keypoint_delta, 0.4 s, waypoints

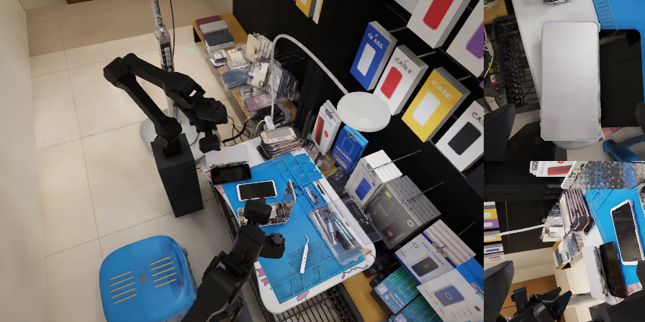R 53 763 369, 29 36 89, -14 93 -33, 86. L -79 844 688, 39 92 7, 17 1 -99, 86. Camera 975, 1 82 58, 100 -1 0

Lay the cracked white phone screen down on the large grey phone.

done
